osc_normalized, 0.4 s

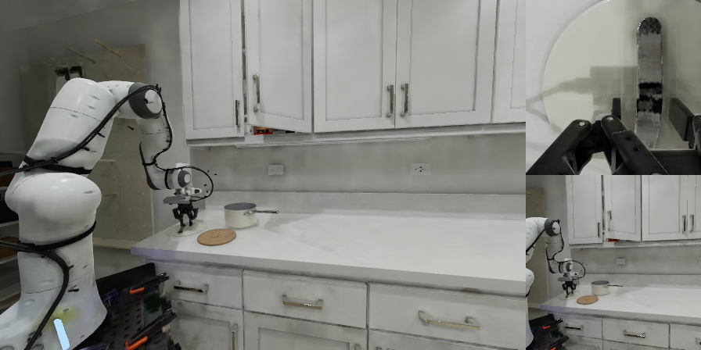R 368 399 30, 2 2 -100, -74 67 0, 46. Camera 153 -599 350, 61 79 -5, 79 -61 -2

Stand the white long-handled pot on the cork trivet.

[0.006, -0.035, 0.334, 0.012, -0.013, 0.005, -0.05]
